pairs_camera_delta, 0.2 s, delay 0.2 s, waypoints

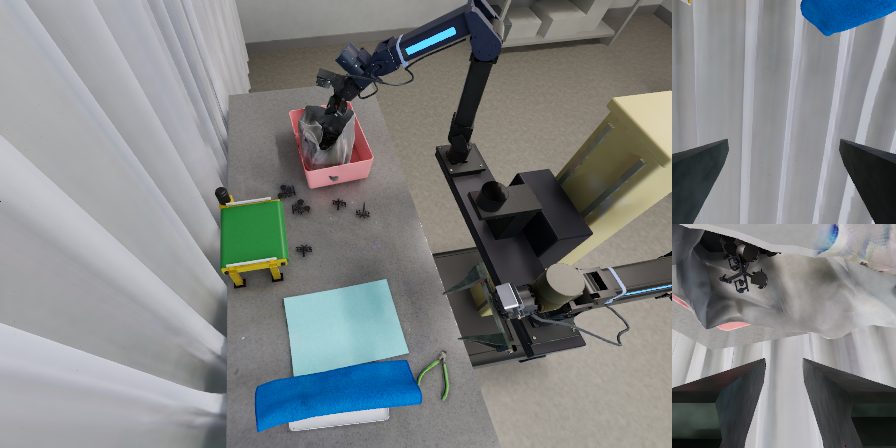R -23 -360 1057, -61 30 73, -21 83 -52, 29. L 233 175 652, -98 20 -1, 18 87 -45, 86. Camera 934, 0 -54 -84

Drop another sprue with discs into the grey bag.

R: position x=-18 y=+29 z=-17 rotation rx=+0.0 ry=+0.2 rz=-4.3 grip=+1 | L: position x=+0 y=+0 z=+0
